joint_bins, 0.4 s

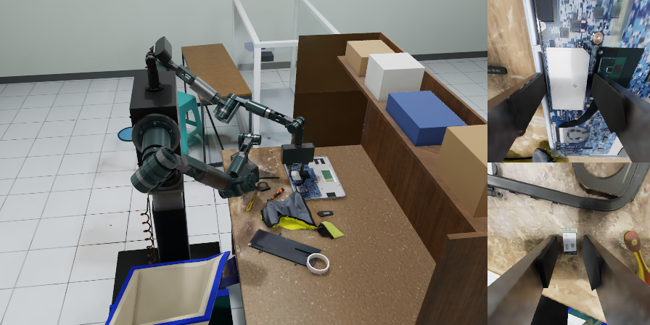R joints -46 111 25 -58 28 89 35, 361 92 17, 9 6 -99, 50 -87 -1, 27. L joints -141 -104 141 -37 -32 83 -129, 610 151 30, -1 -1 -100, 100 -1 -1, 50. Camera 112 -1552 1294, 12 82 -56, 99 -14 0

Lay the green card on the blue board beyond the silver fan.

132 128 129 122 131 136 130 155 127 130 128 117 127 137 126 144
